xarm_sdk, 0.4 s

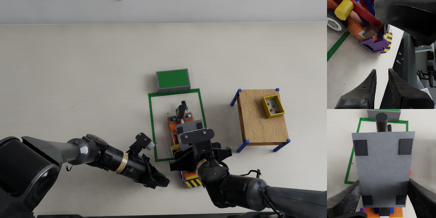R 214 -88 90, 58 13 -80, 22 -98 0, 76. L 136 2 57, -25 -78 -58, -54 -39 75, 21. Camera 3 3 850, 41 -1 -91, -2 -100 0
right.set_servo_cartesian([214.2, -87.9, 90.2, 179.8, -36.7, 12.6])
right.set_gripper_position(643)
left.set_servo_cartesian([135.7, 1.6, 57.3, 128.0, -19.1, -31.9])
left.set_gripper_position(179)

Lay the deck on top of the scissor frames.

right.set_servo_cartesian([212.3, -88.7, 83.6, 179.6, -36.6, 12.9])
right.set_gripper_position(293)
left.set_servo_cartesian([135.7, 1.7, 57.1, 127.9, -19.0, -31.9])
left.set_gripper_position(169)
